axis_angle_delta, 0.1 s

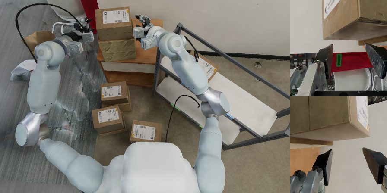R 740 79 719, 76 51 -40, 43 7 90, 47. L 707 299 722, 84 -34 -41, -46 -7 -89, 47. Camera 46 26 1519, 34 0 -94, 3 -100 1

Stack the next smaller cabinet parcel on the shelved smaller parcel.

right position: 0.7 1.1 -1.6; rotation: -0.21 0.70 0.69 0.3; gripper: 4.7
left position: 1.0 -0.6 -1.6; rotation: -0.02 0.97 0.23 0.5; gripper: 4.6
